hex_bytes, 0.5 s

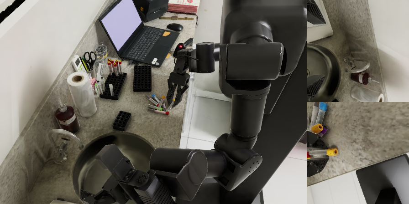R 93 914 820, -20 92 -35, 86 -1 -51, 18. L -172 691 336, -69 58 44, 55 1 84, 103. Camera 932, 0 74 67, 100 0 0

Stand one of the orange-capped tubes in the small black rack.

7E77FE7C47FF7FE7F9FFF800800800800800800000
